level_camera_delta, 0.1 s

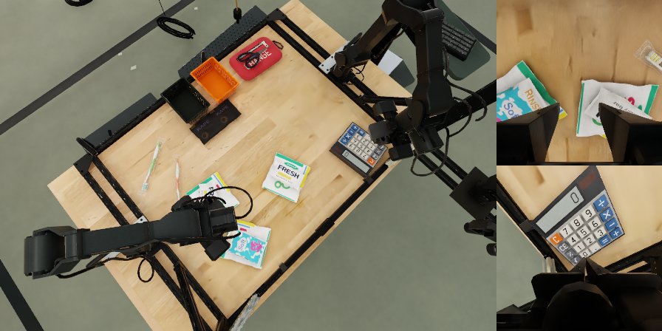R 441 798 298, 0 100 2, -22 -2 98, 0. L -131 781 8, -1 100 0, -66 -1 75, 44. Camera 888, 0 97 25, 100 0 0

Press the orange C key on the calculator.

R495518465499500500500 L500500500500500500500
